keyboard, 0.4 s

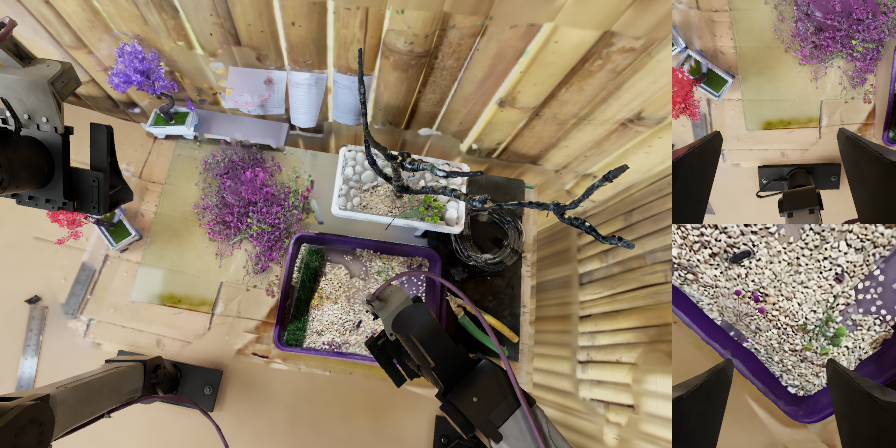R 113 704 -22, -33 89 31, 76 6 64, 70. L -321 444 183, 10 87 48, 98 -1 -19, 87. Camera 763, -1 96 28, 100 1 0

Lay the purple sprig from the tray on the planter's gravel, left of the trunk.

R> a19 f4 s5 k3 e1 l2
